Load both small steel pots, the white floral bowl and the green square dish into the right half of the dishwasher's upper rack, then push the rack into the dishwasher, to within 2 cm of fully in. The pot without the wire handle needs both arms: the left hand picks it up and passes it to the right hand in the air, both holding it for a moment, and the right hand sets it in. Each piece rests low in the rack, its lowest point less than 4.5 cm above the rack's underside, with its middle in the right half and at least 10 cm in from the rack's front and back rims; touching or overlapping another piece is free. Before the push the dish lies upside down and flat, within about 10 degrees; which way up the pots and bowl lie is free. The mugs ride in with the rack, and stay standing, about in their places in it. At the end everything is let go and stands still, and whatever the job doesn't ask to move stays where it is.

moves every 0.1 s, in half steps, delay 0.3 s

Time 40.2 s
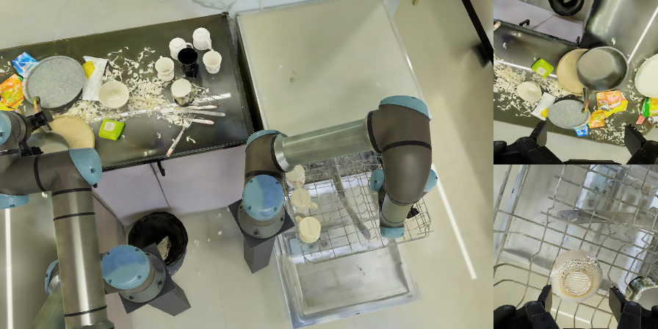C569 R639927374500600500447500585065 L360768377477587543412500453088

R437382522500500500509
R435384523
R433386528500500500505
R431388532
R429390537
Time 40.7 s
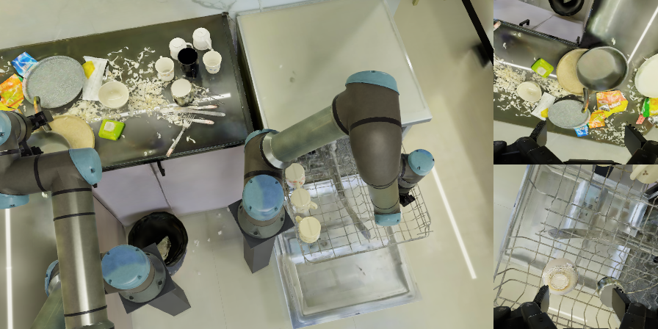C569 R625901378499600500447499585073 L360768377477587543412500453088

R428392540
R426396544
R423400547
R422404553
R421406556
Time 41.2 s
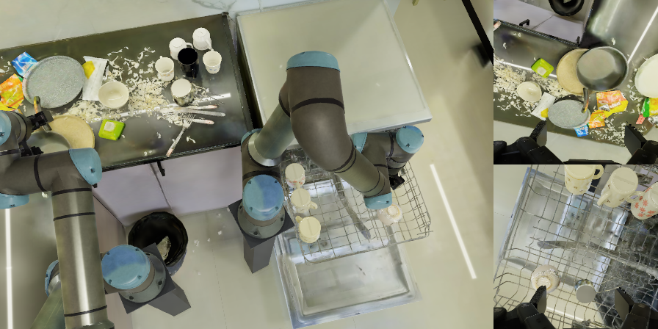C569 R610876386499600500448499585076 L360768377477587543412500453088

R422406557
R419406557
R422404557
R422406557
R425406558
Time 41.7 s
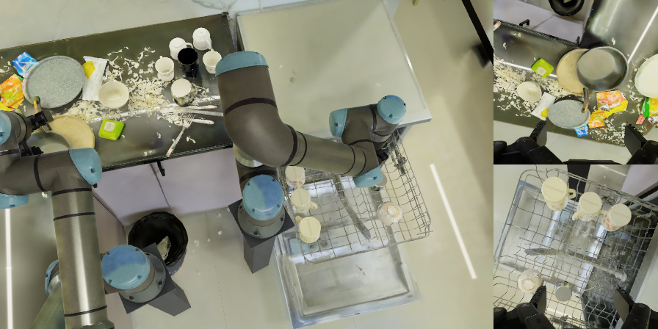C569 R592855398499600500448499585076 L360768377477587543412500453088

R424408556
R435420548
R445434540
R471464521
R487482510
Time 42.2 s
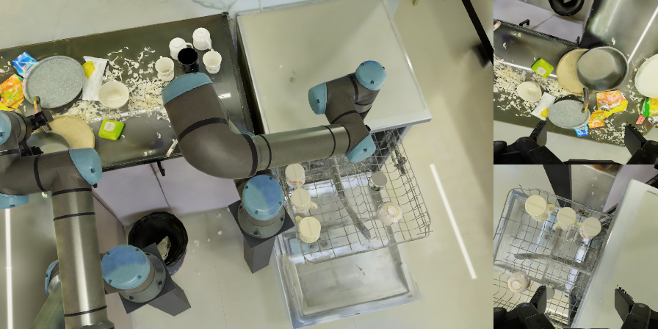C569 R574834411499600500448499585076 L360768377477587543412500453088

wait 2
R499498503499498498500
R494498515499492498500
R484498532500484500500
R474500551500476500500
R462502567500470500500
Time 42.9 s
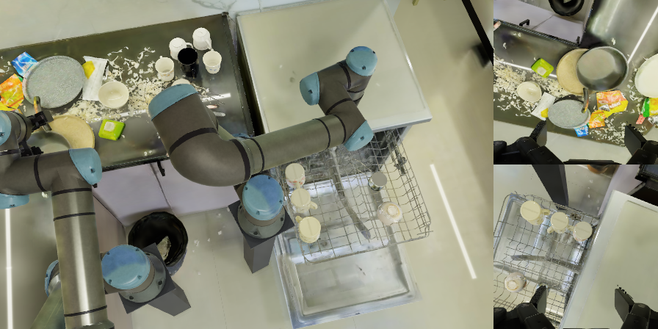C569 R569828415499600500447500585076 L360768377477587543412500453088

R449502581500462500500
R434502594500454500500
R416504604500448500500
R398508612500444500500
R377510612500440500500
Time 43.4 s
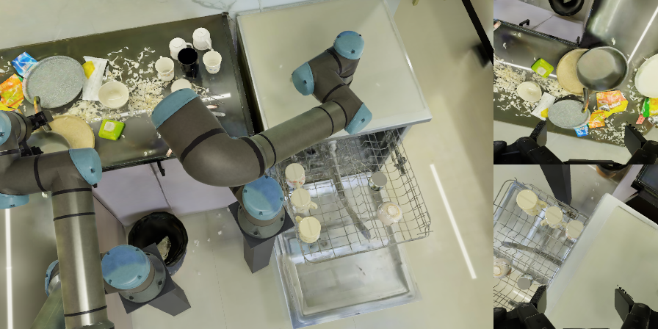C569 R561828428500600500430500571076 L360768377477587543412500453088

R355512613500434500500
R334516609500430500500
R314520602500428500500
R294524587500428500500
R276526570500426500500
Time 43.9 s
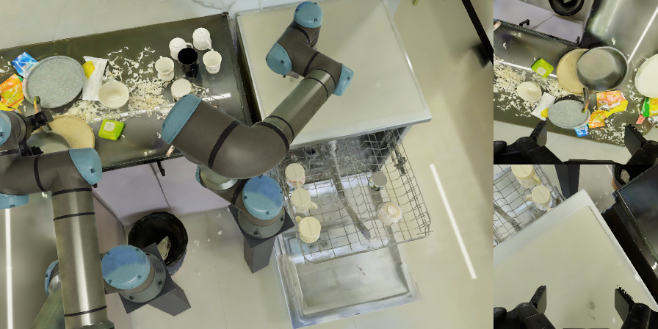C569 R535830452500600500405500532076 L360768377477587543412500453088

R261530549500426500500
R249532526500424500500
R244536501500426500500
R243538479500426500500
R250540454500430500500
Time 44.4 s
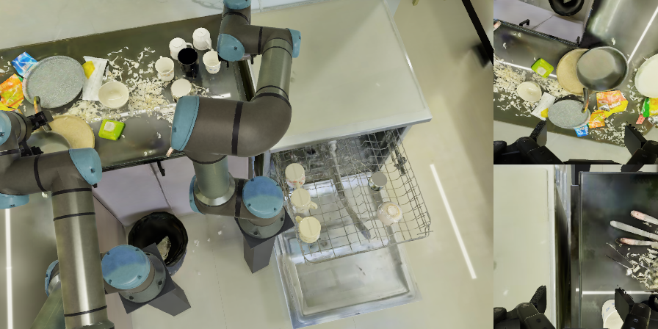C569 R487836469500600499403500475076 L360768377477587543412500453088

R256540432500432500500
R270540413500436500500
R289540400500440500500
R311538391500444500500
R333536389500450500500
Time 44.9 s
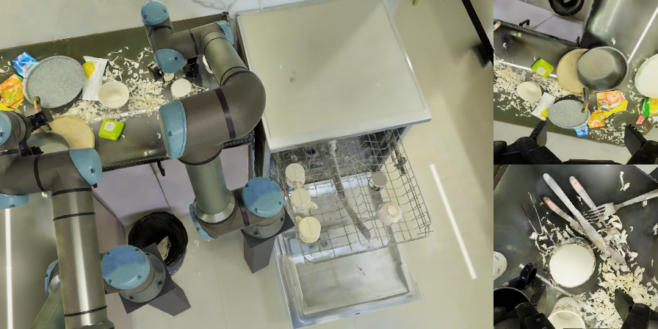C569 R431844461500600499431500428076 L360768377477587543412500453088

R357534392500456500500
R383530401500462500500
R408524414500470500500
R434516436500478500500
R461510460500486500500
